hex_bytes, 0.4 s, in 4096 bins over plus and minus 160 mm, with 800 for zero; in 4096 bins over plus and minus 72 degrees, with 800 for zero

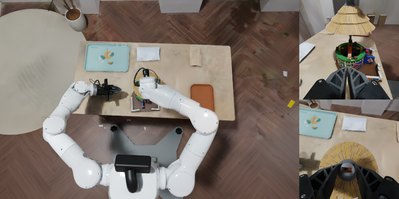R -28 1125 414, -5 87 48, 99 -1 12, 28. L -214 1246 397, 89 44 11, 13 0 -99, 0. Camera 1398, -1 97 26, 100 1 0

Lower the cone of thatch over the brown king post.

7BA77981B7EA801821FFF7EC7BC7B67DF810813FFF
